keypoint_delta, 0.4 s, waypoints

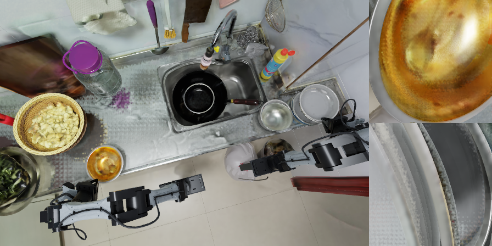R 662 978 250, -16 76 64, 18 65 -73, 10. L -377 950 -35, 6 85 52, 8 -53 85, 16. Camera 1085, 0 97 23, 100 0 0

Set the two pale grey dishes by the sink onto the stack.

R505516506495501496491490511 L501500501498503494498498502
